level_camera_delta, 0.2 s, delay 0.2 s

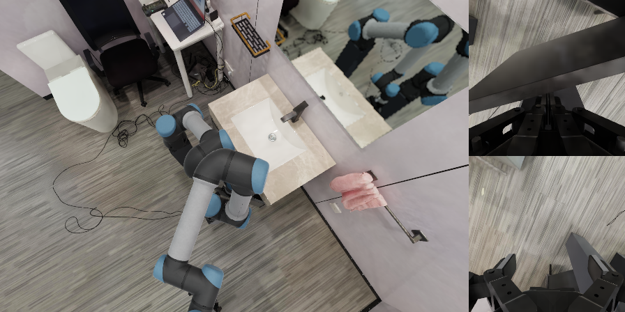R -116 1044 -292, 0 100 -1, -81 1 58, 85. L -41 1521 187, -12 98 -12, 81 3 -58, 2. Camera 1848, 0 96 30, 100 0 0

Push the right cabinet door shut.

R500500500500500500501 L521504565520502478498
